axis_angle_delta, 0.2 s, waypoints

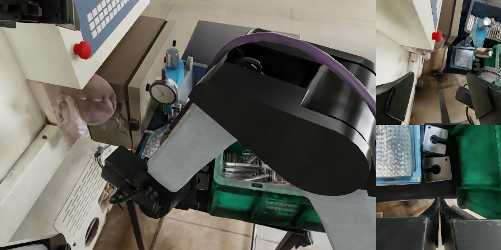R 252 42 59, 72 -27 -64, -19 -96 19, 1. L 275 257 427, 82 -1 -58, 1 -100 2, 87. Camera -78 37 617, 68 3 -73, 8 -100 3

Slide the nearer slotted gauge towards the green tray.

right position: 2.3 -1.7 -2.3; rotation: 0.01 0.98 0.20 1.7; gripper: 0.1
